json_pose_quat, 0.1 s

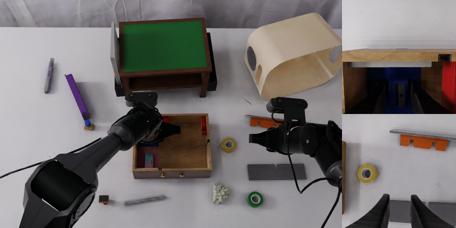R 349 -231 128, 37 16 -91, 3 -99 -17, 22. L 401 73 30, 26 1 -97, 4 -100 0, 27. Camera -9 8 972, 45 1 -89, 2 -100 0
{"right": {"position": [0.349, -0.231, 0.128], "rotation": [0.084, -0.978, 0.004, -0.190], "gripper": 0.022}, "left": {"position": [0.401, 0.073, 0.030], "rotation": [0.002, -0.991, -0.018, -0.129], "gripper": 0.027}}

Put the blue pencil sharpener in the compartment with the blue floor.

{"right": {"position": [0.357, -0.248, 0.118], "rotation": [0.130, -0.972, 0.108, -0.165]}, "left": {"position": [0.396, 0.073, 0.056], "rotation": [0.001, -0.991, -0.018, -0.130], "gripper": 0.028}}
